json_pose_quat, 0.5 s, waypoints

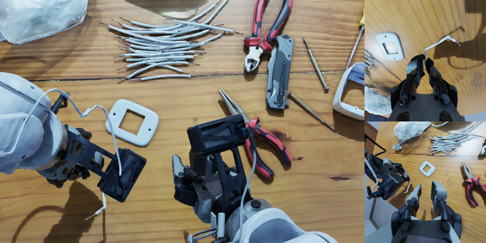R 305 -7 137, 64 46 -61, 25 -88 -40, 24. L 314 149 54, -12 -21 -97, -85 52 0, 2. Camera 216 2 902, 19 -1 -98, -7 -100 0
{"right": {"position": [0.305, -0.007, 0.137], "rotation": [0.240, -0.896, -0.042, -0.370], "gripper": 0.024}, "left": {"position": [0.314, 0.149, 0.054], "rotation": [0.106, 0.486, -0.865, 0.061], "gripper": 0.002}}

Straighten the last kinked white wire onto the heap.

{"right": {"position": [0.308, -0.006, 0.134], "rotation": [0.240, -0.897, -0.042, -0.370], "gripper": 0.025}, "left": {"position": [0.326, 0.133, 0.059], "rotation": [0.136, 0.639, -0.753, 0.080], "gripper": 0.000}}
